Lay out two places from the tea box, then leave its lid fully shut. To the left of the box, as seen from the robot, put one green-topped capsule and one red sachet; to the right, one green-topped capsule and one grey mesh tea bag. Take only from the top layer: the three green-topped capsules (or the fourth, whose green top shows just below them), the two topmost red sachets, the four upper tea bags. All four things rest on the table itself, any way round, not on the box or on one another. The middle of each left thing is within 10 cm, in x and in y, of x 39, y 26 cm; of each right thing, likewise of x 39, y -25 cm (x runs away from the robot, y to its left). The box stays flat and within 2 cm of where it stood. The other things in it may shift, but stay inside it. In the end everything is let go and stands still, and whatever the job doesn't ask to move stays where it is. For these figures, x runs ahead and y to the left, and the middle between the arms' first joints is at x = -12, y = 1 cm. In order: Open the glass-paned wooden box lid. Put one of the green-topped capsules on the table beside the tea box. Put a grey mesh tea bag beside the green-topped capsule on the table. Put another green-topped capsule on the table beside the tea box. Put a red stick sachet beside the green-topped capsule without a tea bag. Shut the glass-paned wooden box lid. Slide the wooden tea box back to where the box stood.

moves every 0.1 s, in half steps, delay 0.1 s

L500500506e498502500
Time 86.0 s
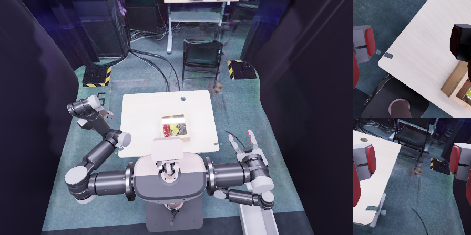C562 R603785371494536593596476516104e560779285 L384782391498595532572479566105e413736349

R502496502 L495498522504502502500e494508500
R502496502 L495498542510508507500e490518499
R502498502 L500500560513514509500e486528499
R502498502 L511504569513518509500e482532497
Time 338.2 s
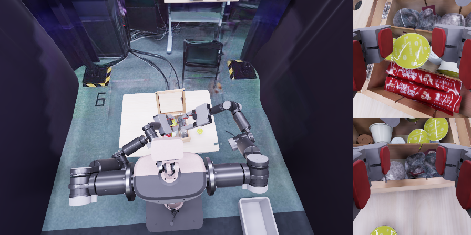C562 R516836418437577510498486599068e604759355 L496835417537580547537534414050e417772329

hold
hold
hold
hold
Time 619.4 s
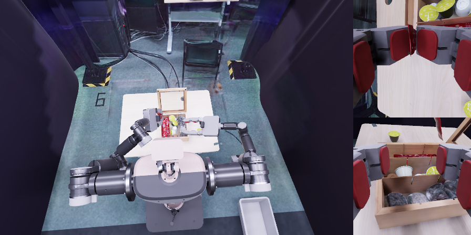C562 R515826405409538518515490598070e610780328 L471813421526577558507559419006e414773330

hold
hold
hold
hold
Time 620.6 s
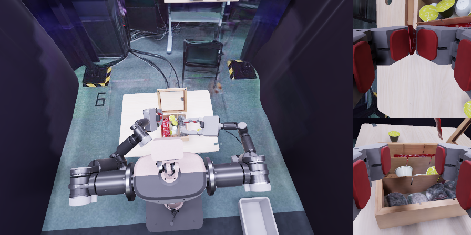C562 R515826405409538518515490598068e610780328 L471813421526577558507559419006e414773330

hold
hold
hold
hold
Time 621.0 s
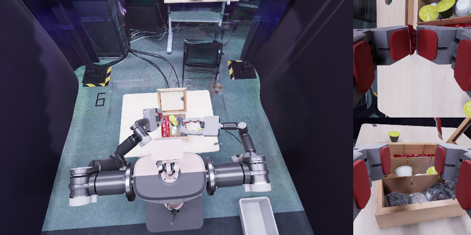C562 R515826405409538518515490598069e610780328 L471813421526577558507559419006e414773330

hold
hold
hold
hold
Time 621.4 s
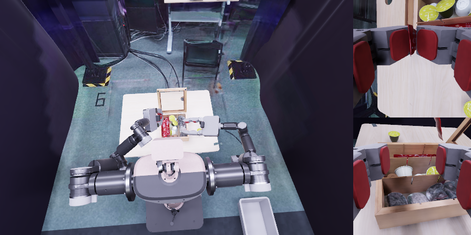C562 R515826405409538518515490598070e610780328 L471813421526577558507559419006e414773330

hold
hold
hold
hold
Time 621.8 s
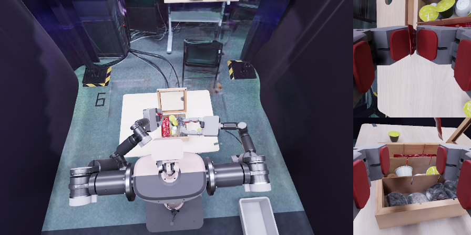C562 R515826405409538518515490598070e610780328 L471813421526577558507559419006e414773330

hold
hold
hold
hold
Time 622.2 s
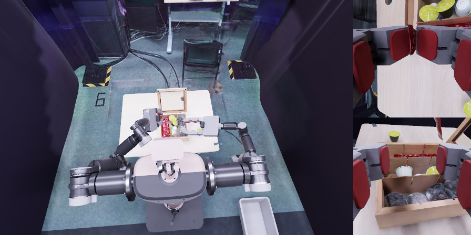C562 R515826405409538518515490598070e610780328 L471813421526577558507559419006e414773330

hold
hold
hold
hold
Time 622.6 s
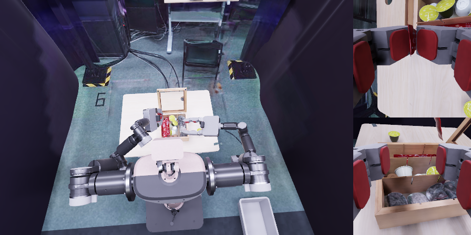C562 R515826405409538518515490598069e610780328 L471813421526577558507559419006e414773330

hold
hold
hold
hold
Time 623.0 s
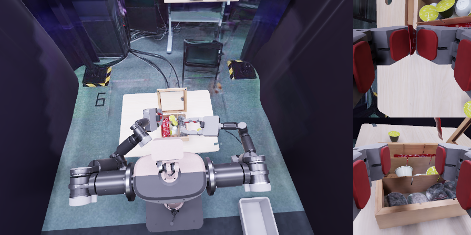C562 R515826405409538518515490598068e610780328 L471813421526577558507559419006e414773330

hold
hold
hold
hold
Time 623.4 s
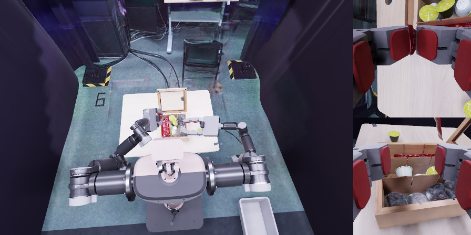C562 R515826405409538518515490598069e610780328 L471813421526577558507559419006e414773330

hold
hold
hold
hold
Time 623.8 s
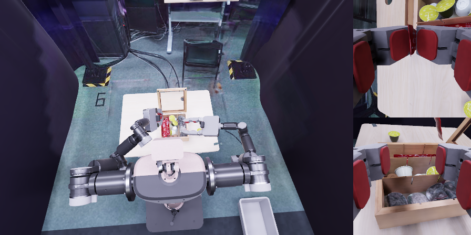C562 R515826405409538518515490598070e610780328 L471813421526577558507559419006e414773330

hold
hold
hold
hold
